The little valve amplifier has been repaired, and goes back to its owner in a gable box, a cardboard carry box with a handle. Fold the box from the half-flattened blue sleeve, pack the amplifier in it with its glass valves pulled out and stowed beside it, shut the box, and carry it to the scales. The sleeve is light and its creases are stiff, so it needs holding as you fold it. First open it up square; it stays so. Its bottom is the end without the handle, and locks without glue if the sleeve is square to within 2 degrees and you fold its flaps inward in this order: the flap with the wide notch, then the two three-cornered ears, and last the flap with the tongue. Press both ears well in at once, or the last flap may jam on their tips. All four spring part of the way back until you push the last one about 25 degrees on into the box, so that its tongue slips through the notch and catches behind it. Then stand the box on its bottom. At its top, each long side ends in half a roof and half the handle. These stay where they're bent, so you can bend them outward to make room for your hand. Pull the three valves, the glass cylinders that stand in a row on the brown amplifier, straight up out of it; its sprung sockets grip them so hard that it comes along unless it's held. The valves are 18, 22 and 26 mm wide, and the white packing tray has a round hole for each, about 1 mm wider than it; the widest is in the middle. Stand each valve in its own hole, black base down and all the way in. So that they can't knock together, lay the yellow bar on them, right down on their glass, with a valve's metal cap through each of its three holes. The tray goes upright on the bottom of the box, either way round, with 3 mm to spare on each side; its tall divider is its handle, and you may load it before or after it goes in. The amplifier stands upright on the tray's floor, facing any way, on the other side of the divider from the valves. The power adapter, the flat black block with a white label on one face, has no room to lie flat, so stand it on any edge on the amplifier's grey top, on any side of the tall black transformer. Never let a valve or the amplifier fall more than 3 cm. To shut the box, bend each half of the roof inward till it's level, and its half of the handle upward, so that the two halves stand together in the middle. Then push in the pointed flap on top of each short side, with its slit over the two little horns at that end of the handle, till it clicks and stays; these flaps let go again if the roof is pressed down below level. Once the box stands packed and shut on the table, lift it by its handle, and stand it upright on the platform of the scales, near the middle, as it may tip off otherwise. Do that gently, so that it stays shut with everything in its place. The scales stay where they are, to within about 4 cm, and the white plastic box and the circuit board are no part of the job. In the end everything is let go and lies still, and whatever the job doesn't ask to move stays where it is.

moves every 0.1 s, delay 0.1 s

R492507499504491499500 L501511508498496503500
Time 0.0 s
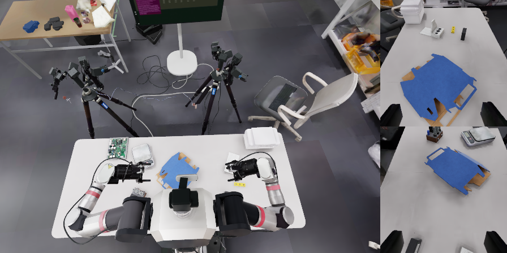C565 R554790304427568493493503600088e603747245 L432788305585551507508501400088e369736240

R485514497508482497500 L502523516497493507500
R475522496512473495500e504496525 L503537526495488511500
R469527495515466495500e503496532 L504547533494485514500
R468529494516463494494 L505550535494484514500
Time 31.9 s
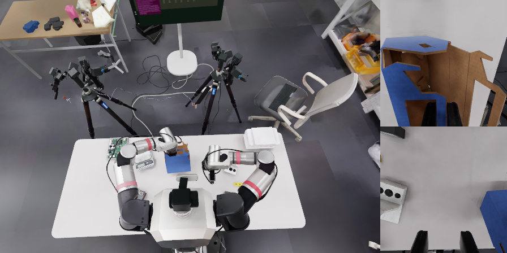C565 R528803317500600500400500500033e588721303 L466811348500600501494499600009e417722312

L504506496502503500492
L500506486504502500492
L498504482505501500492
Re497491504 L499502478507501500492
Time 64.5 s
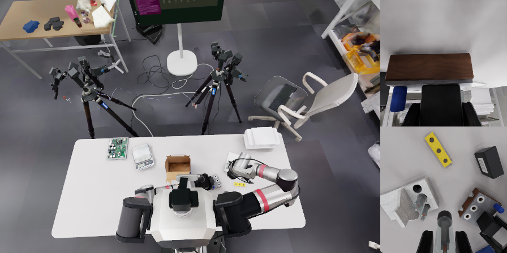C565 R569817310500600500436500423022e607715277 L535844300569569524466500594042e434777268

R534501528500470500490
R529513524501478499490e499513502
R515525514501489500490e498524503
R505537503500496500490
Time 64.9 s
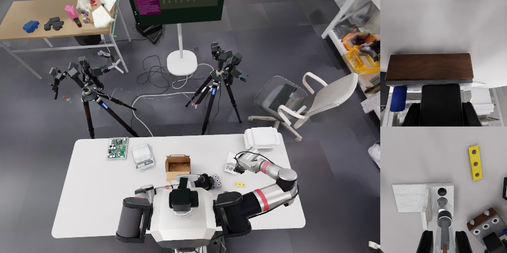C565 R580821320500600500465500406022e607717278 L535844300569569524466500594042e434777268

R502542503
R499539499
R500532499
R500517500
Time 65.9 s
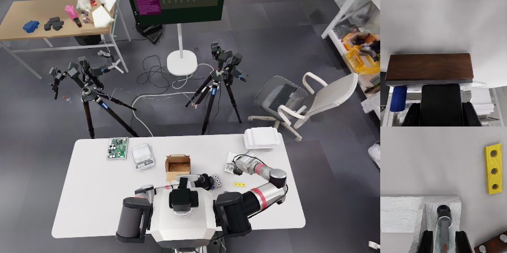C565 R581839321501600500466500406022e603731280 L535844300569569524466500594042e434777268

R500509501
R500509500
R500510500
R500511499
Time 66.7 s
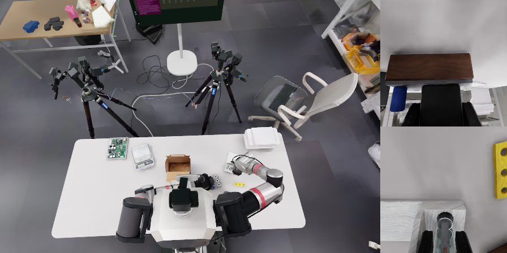C565 R581845321500600500466500406022e601736281 L535844300569569524466500594042e434777267

R500505500 L500500500500499501507
R500510500
R500508499500499500514 L500500499500500500515
R500503499500500500507 L501500499500500500515
L504497499500500499510
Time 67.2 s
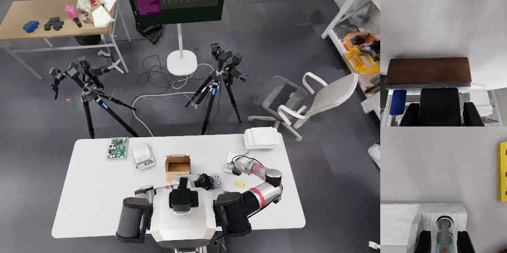C565 R581847321500600500467500406029e600737281 L534845300567570525465500594051e434778267

L505496499
L502497500
L502497500
L502498500
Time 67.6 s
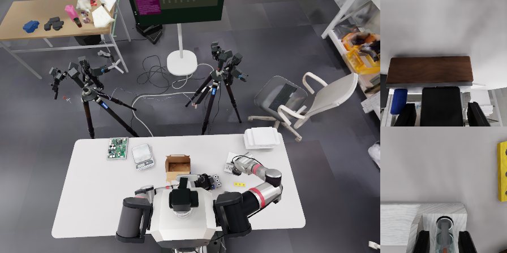C565 R581847321500600500467500406029e601737281 L535845299567570525466500594056e434778267

R500488499 L497488499
R500475499 L494476498
R501463501 L495465499
R500457503 L498459499
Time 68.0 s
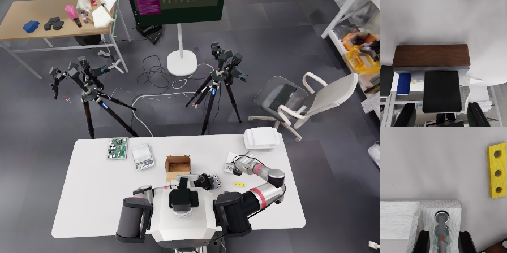C565 R581841320501600500466500406029e603732280 L533838299567570525465500594056e431777267

R503465494501496500500 L502452500
R505476484501493501500 L505449502
R510489465500489500510 L497455501
R513497453499486500510 L488464499499499499500
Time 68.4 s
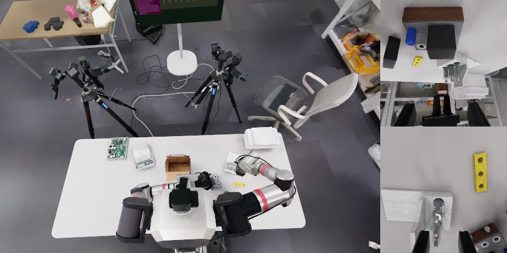C565 R583828316500600501474501404031e607721276 L534819299567570525465500594056e426776270

R512514453499488500509 L466481496497497500500
R511527462500492500500 L449492492496497499500
R507542471499496500500 L436500490495496500500
R506552479 L436498490494495499500
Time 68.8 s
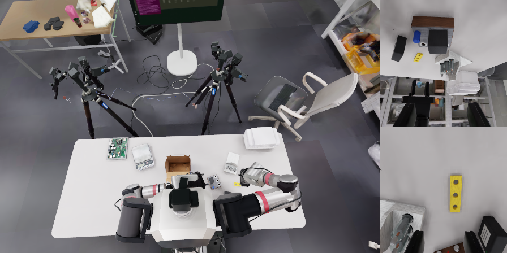C565 R588836299500600501488501401041e609719270 L518812296567570525462504592056e412773267

R502544487 L434498490493494500500
R502532490e494529493 L434498491493494500500
R501516496e497516494 L434499494490490499500e446461473
R501504498 L433500497486486499500e451455474
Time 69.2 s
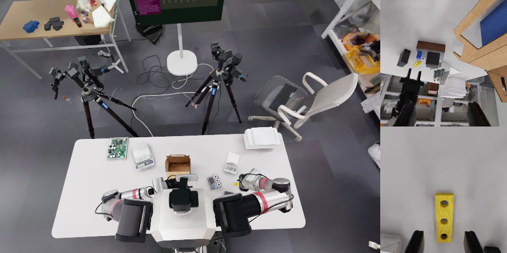C565 R589852294500600500489500401041e607732269 L491811292566571524453514587056e388761258

R501499502 L433500499483483500500
L433500502482481500500
L433500503481480499500
L432502502480480500500
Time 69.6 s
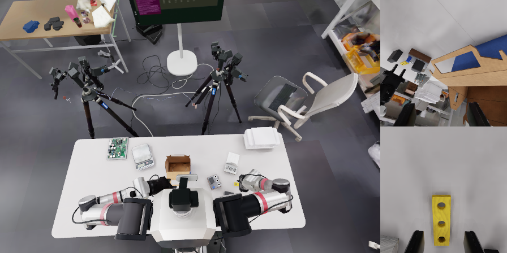C565 R589853294500600500489500401041e607733268 L463811291563575521434536566056e371740250

L440504504478475501505
L449505505476470501505
L466505504476467501510
L477506505476466502508
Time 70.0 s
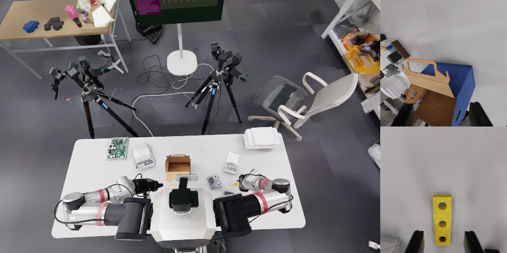C565 R590852294500600500489500401041e607733268 L441812291556581519417553520061e365720251

L484506504476467501512
L485506505476466501509
L485506505477466502512
L485506505477466501508
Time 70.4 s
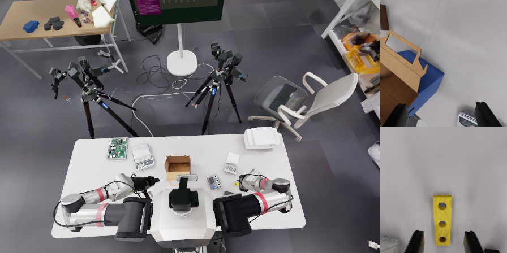C565 R590852294500600500489500401041e607733268 L433815293547587514423548458076e365720250

L489509504475467497510e502516497
L494512504474469494507e504521498
L505521500474474484505
L514528497476478475500
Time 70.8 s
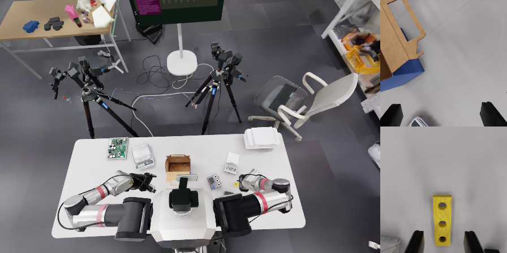C565 R590852294500600500489500401041e607733268 L430820293551586503457528414087e367728249

L519533494476479472500
L521533495477480471500
L517526497482483476500
L513521498487487481500
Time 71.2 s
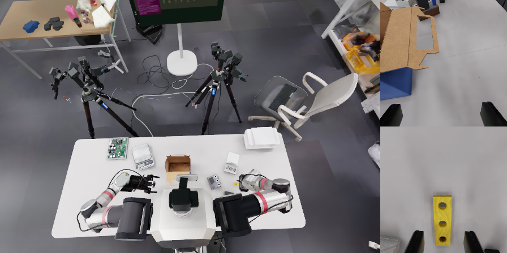C565 R590852294500600500489500401041e607733268 L438832291581558498492508401087e376750246

L506511500494493490500
L502503502498498498500
L499499502
hold
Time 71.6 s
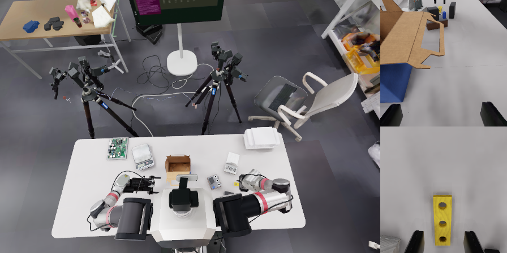C565 R590852294500600500489500401041e607733268 L440836291588547501501500400087e383758246

hold
hold
R500508501500499500500
R500515503
R498516502
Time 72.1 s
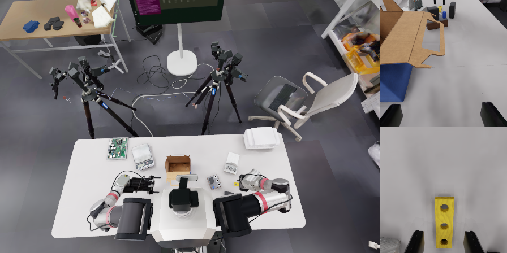C565 R590854295500600501490501401041e607734269 L440836291588547501501500400087e382758246

R499513501500499500500
R499511499
R499511499
R499507499499500500460
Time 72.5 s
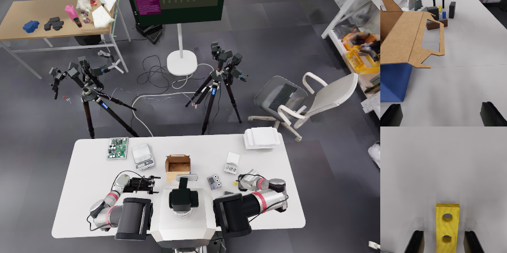C565 R590859295500600501491501400041e605739269 L440836291588547501501500400087e382758246

R500502499500500500460
R500501499500500500473
R500501498500500500477
R500501498500500500477
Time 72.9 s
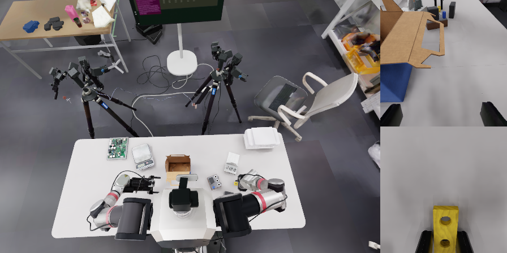C565 R589860296500600501491501400024e604740270 L440836291588547501501500400087e382758246

R500501498499500500477
R499486500
R499472501
R499460506
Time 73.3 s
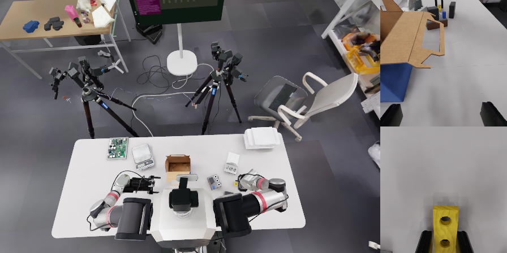C565 R589857295500600499490499400024e605737270 L440836291588547501501500400087e382758246

R498455506
R495454513501501500490
R493455517501503500490
R487465529501505500490
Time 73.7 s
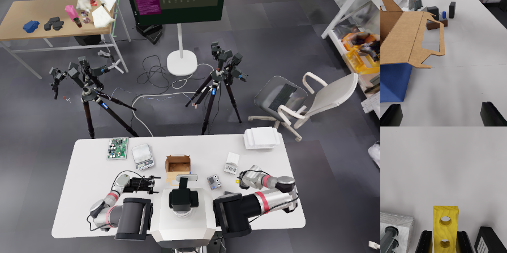C565 R588839298500600499489499401024e609723270 L440836291588547501501500400087e382758246

R484475537501508500490
R478487543501509501490
R478495544501510501490
R481502540501509501490
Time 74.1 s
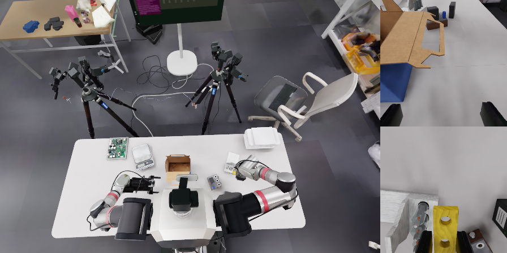C565 R580830312500600499477500403024e608722275 L440836291588547501501500400087e382758246

R484506535501508500490
R490514520500505500490
R495518510
R500512502
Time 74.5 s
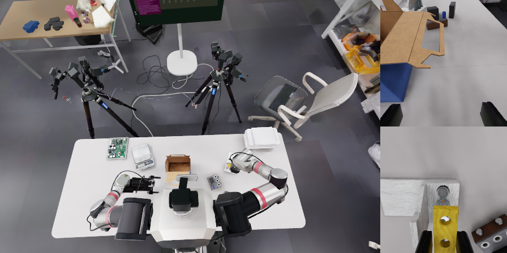C565 R574834323500600500468500405024e603731281 L440836291588547501501500400087e382758246

R500503501
hold
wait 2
R499503501
R498505502
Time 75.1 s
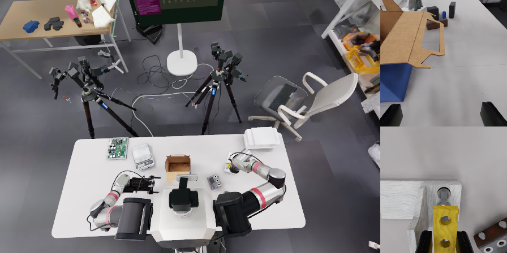C565 R574836323500600500468500405024e602733281 L440836291588547501501500400087e382758246

R498507502
R499508501
R500508500
R500508500
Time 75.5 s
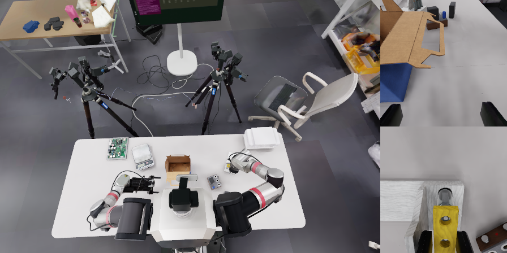C565 R574839324500600500468500405024e601735282 L440836291588547501501500400087e382758246

R500505499500499500514
R500502499500499500509
R500501499500500500507
hold
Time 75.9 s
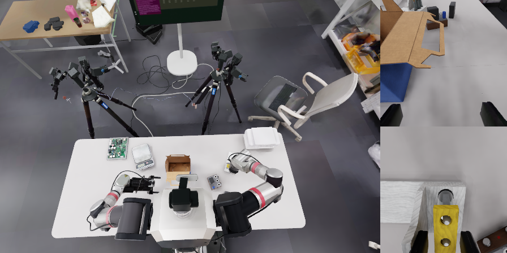C565 R574841324500600500468500405033e601736282 L440836291588547501501500400087e382758246

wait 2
R500488499
R500476500
R503475507
R504479513
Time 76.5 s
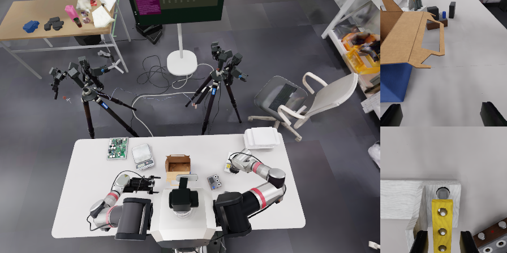C565 R574835323500600500468500405033e602733282 L440836291588547501501500400087e382758246

R507490520501500500492
R510499526501501500492
R506501516500501500495
R501499506
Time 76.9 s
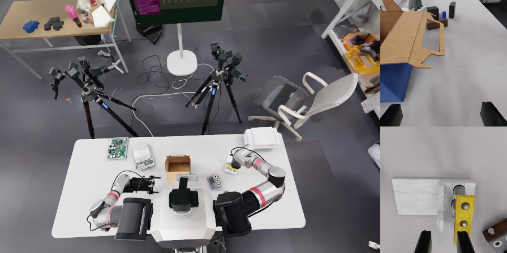C565 R577832331500600500468500405025e601732284 L440836291588547501501500400087e382758246

R499499502
R499499502
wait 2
R499507501
R499514501
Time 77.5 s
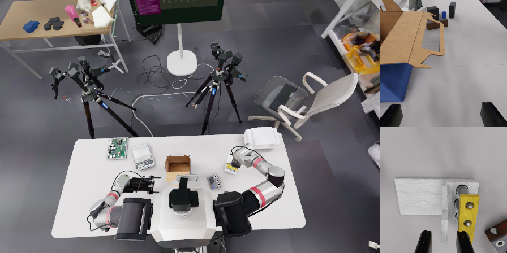C565 R577833332500600500468500405025e601732284 L440836291588547501501500400087e382758246

R499517500
R501516498
R501510498500500499476
R501504499500500499476
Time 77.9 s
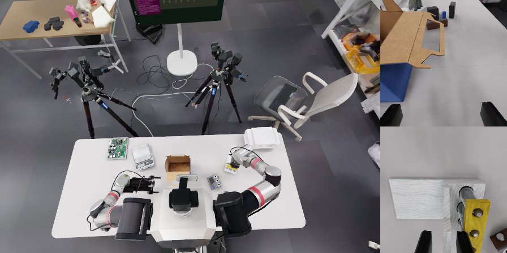C565 R577838332500600501468500405018e599736285 L440836291588547501501500400087e382758246

R500501499500500500489
R500501499500500500493
R500501499500500500493
R500501499500500500493
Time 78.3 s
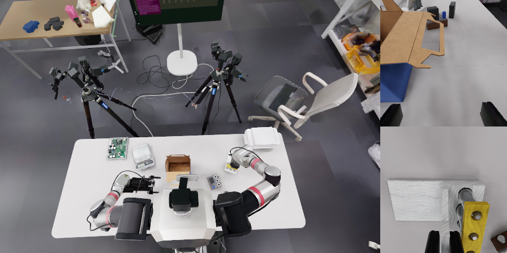C565 R577839332500600501467501405008e599736285 L440836291588547501501500400087e382758246

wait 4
R500488499
R500475499
R500463501
R497458504501502500493
R492458504500505500493
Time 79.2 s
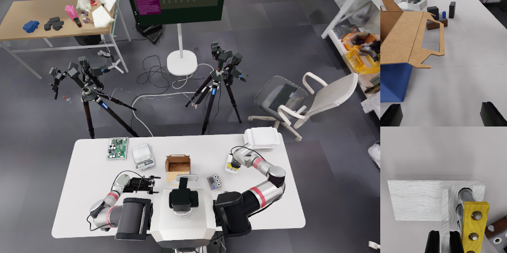C565 R576828331500600500467500406008e602730284 L440836291588547501501500400087e382758246

R488459503500507500493
R476460503501512500493
R468460502501516500493
R459464502501519501493
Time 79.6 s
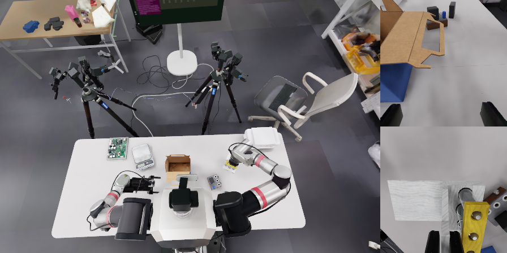C565 R569813330501600499452499412008e603722285 L440836291588547501501500400087e382758246

R456468501501523500493
R450473500501523500493
R449475500501522500493
R448479498501522500493
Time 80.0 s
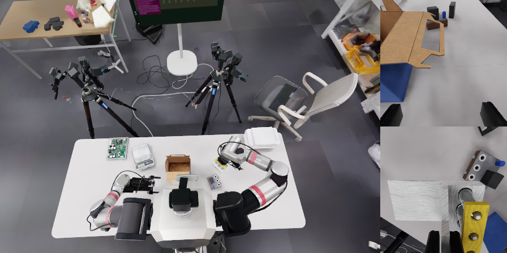C565 R550801329501600499424500434008e599723291 L440836291588547501501500400087e382758246

R448482497502522500493
R447485495501522500493e472504530
R447488494501522500493e467501532
R448489493501520500493
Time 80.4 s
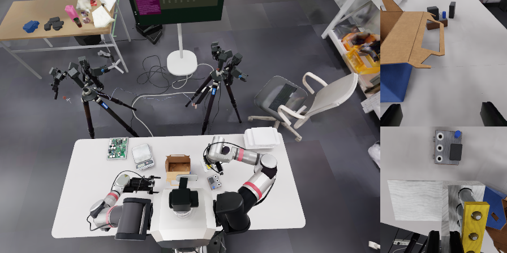C565 R528795326500600500406500466008e588727302 L440836291588547501501500400087e382758246

R447490493501519500493
R449492496500516500493
R451493498500512500493
R453495501501508500493e455491521
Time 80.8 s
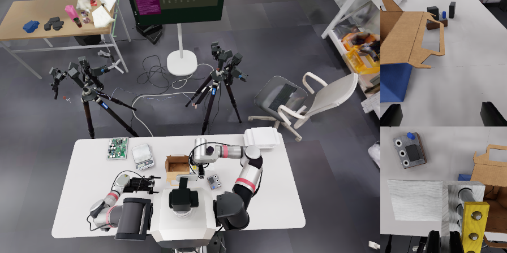C565 R507792322500600499400500492008e570727313 L440836291588547501501500400087e382758246

R454496503501505500493
R455497505
R456499505
R456499506e454486507
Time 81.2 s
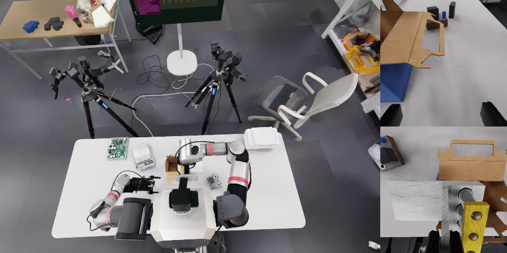C565 R487791322500600500400500499008e552725318 L440836291588547501501500400087e382758246

R456498506e453482505
R462497507
R468499505
R483499503
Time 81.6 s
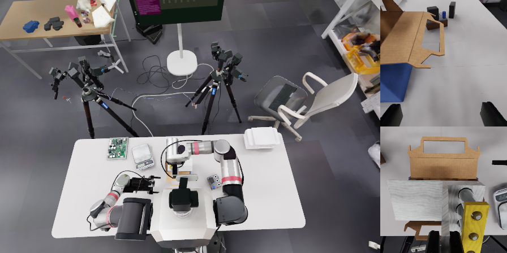C565 R470792323500600500400500499008e535722319 L440836291588547501501500400087e382758246

R495498501e493490500
R500498502e498490501
R501497503
R501498502
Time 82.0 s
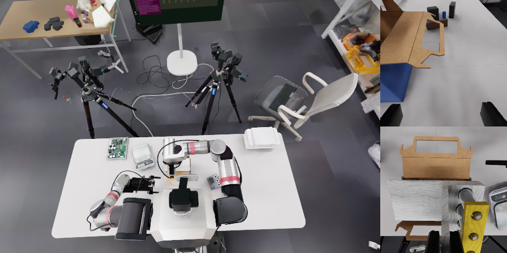C565 R467792323500600500400500499008e531720318 L440836291588547501501500400087e382758246

R500498501
R500498501
R500498501
hold
hold
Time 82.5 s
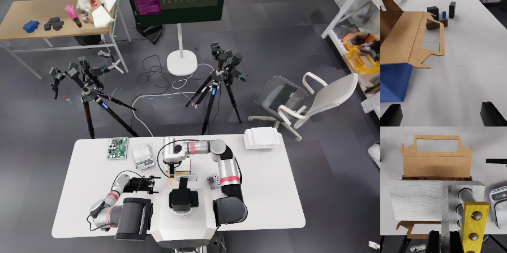C565 R468791324500600500400500499008e531720318 L440836291588547501501500400087e382758246

hold
R499504503
R499509505
R500521504
R501531503e494502499
R501533502e493502499
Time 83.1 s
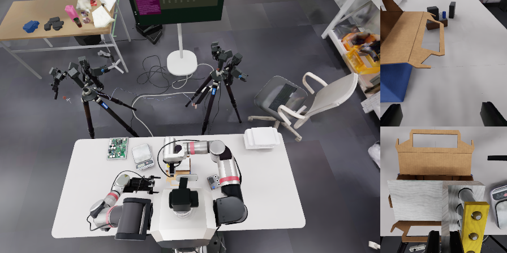C565 R467797325499600500400499499008e530722318 L440836291588547501501500400087e382758246

R501529503
R501531501
R501533499
R501536499
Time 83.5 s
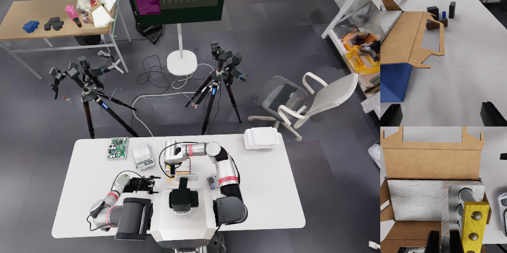C565 R467809326500600501400500499008e527726317 L440836291588547501501500400087e382758246

R501539499
R502541499
R501540498
R501531498
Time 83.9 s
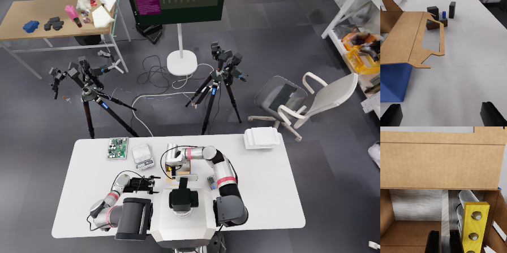C565 R467824327500600501400500499008e525734314 L440836291588547501501500400087e382758246

R501523498
R501517499
R501514498
R501508499500500500515
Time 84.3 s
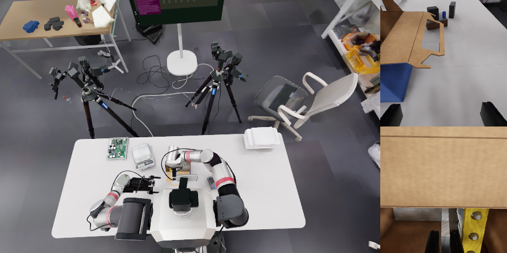C565 R467833326500600500400500499008e522740311 L440836291588547501501500400087e382758246

R501504499500500500515
R501502499500500500512
R501502499
R501502499
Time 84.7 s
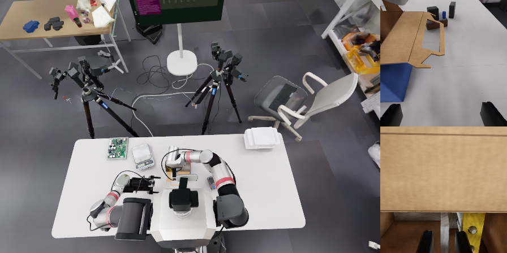C565 R467834326499600500400499499022e522740310 L440836291588547501501500400087e382758246

R501502499
hold
R500486498
R500471497
R499452497
R500442495
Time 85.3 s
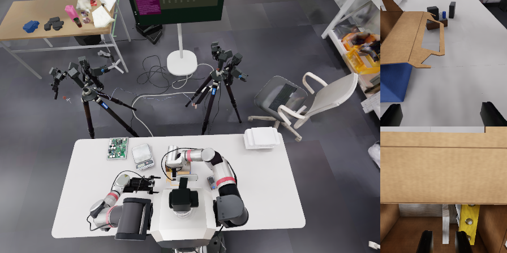C565 R468826325500600500400500500022e525736313 L440836291588547501501500400087e382758246

R512453495500500500510
R524469495500500500510
R545485492500502500526
R558492490501503500521
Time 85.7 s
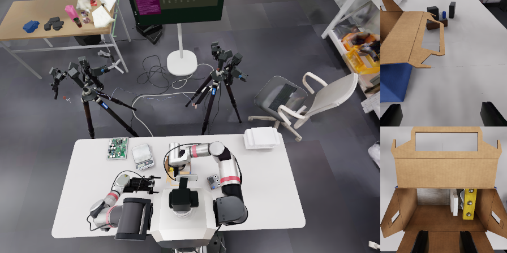C565 R475810323500600500400500501036e536725318 L440836291588547501501500400087e382758246

R566499488500503500530
R565500486499503500520
R565507483499504499521
R563514481500504500511
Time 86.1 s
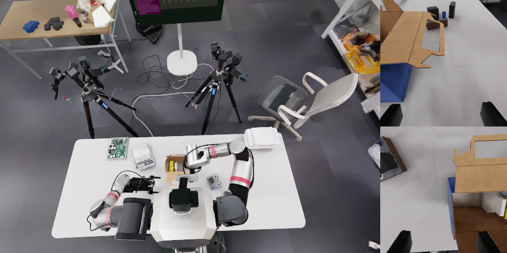C565 R502809319500600500400500505072e561721317 L440836291588547501501500400087e382758246

R561522478500505500507e554510473
R558527476499506499500e548514469
R555530474499507500500
R556531474499506500500
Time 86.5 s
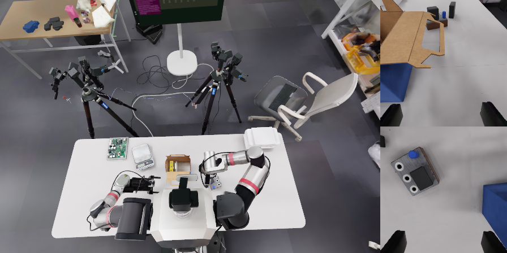C565 R527819312500600501401500513082e582723307 L440836291588547501501500400087e382758246

R554528468499505499500
R552526463499505499500
R546522454499504500500e530504458
R542518448e528504456
